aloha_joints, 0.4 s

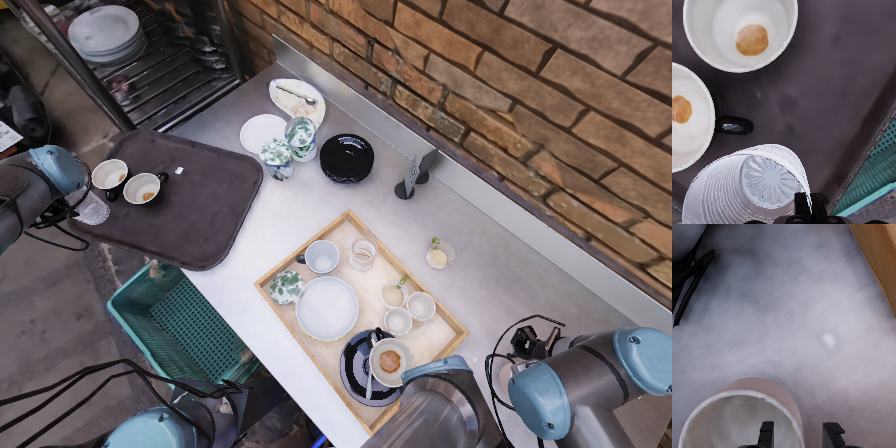R joints 28 -125 154 -119 -92 6, 203 -380 55, -3 -2 -100, 93 37 -4, 34. L joints 122 -76 111 -130 -91 -80, 398 660 100, 9 4 -99, -92 -37 -10, 4. Camera 165 3 766, 39 5 -92, 13 -99 0
[2.132, -1.334, 1.937, -2.274, -1.588, -1.395, 0.05, 0.494, -2.174, 2.686, -2.081, -1.607, 0.113, 0.39]

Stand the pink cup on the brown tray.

[2.129, -1.324, 1.944, -2.289, -1.579, -1.397, 0.00, 0.494, -2.174, 2.685, -2.081, -1.607, 0.113, 0.39]
